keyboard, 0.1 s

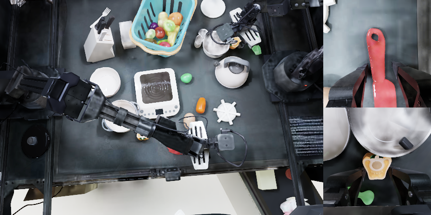R 286 811 447, -5 100 -2, -44 -1 90, 42. L 146 815 44, 42 91 4, 7 1 -100, 38. Camera 828, -1 98 22, 100 1 0

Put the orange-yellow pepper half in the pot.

R> x21 L> x1
